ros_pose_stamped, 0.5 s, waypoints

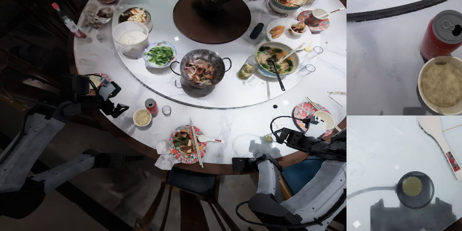R 128 -489 168, 42 -15 -90, -32 -95 1, 98. L 279 276 196, 43 -43 -79, -68 -73 2, 98. Camera 42 1 718, 31 3 -95, 2 -100 -3
right_pose: {position: {x: 0.1284, y: -0.4894, z: 0.1682}, orientation: {x: 0.961, y: -0.155, z: 0.225, w: 0.039}}
right_gripper: {position: 0.0982}
left_pose: {position: {x: 0.2788, y: 0.2764, z: 0.1962}, orientation: {x: 0.881, y: -0.345, z: 0.297, w: 0.129}}
left_gripper: {position: 0.0982}

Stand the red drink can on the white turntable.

right_pose: {position: {x: 0.1103, y: -0.4978, z: 0.1291}, orientation: {x: 0.958, y: -0.162, z: 0.235, w: 0.036}}
left_pose: {position: {x: 0.2784, y: 0.2240, z: 0.1615}, orientation: {x: 0.827, y: -0.441, z: 0.303, w: 0.172}}
